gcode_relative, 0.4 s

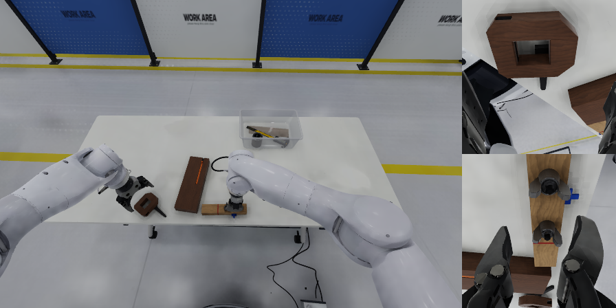R 441 12 76, 0 7 -100, -100 -3 0, 53. L 455 378 72, -2 -13 -99, 82 -57 6, 110. Camera 174 14 808, 56 2 -83, 3 -100 -1

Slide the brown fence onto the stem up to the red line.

T1 G91 G1 X-3.3 Y1.6 Z-22.3 A0.0 B-0.1 C0.0 S54.0
T2 G91 G1 X-4.4 Y-1.5 Z-26.3 A0.0 B0.3 C0.4 S110.2
